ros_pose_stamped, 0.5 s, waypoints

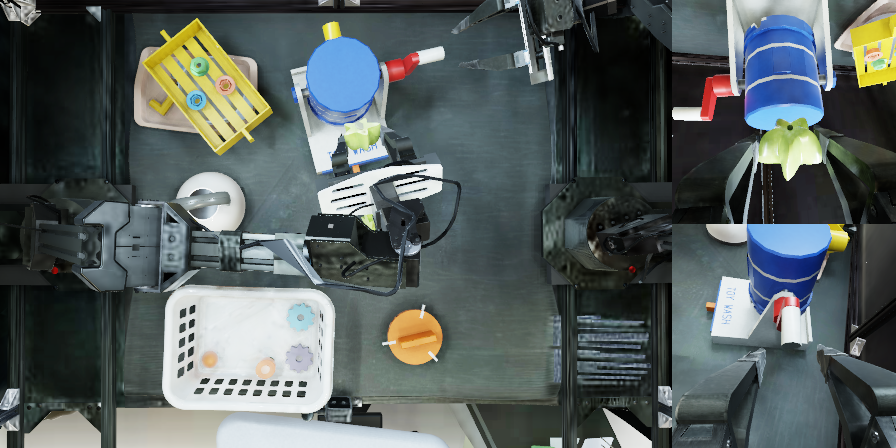R 268 -173 217, -11 85 -51, 94 25 21, 39. L 132 -27 250, 69 17 -71, -23 97 0, 41. Camera 8 16 870, 1 -1 -100, 0 -100 1
right_pose: {position: {x: 0.2677, y: -0.1734, z: 0.2167}, orientation: {x: -0.487, y: -0.719, z: -0.370, w: 0.330}}
right_gripper: {position: 0.0386}
left_pose: {position: {x: 0.1324, y: -0.0267, z: 0.2496}, orientation: {x: -0.108, y: 0.918, z: 0.046, w: 0.380}}
left_gripper: {position: 0.0411}

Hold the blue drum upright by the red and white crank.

right_pose: {position: {x: 0.2696, y: -0.1682, z: 0.2189}, orientation: {x: -0.486, y: -0.717, z: -0.376, w: 0.329}}
right_gripper: {position: 0.0382}
left_pose: {position: {x: 0.1325, y: -0.0268, z: 0.2497}, orientation: {x: -0.108, y: 0.918, z: 0.046, w: 0.379}}
left_gripper: {position: 0.0000}
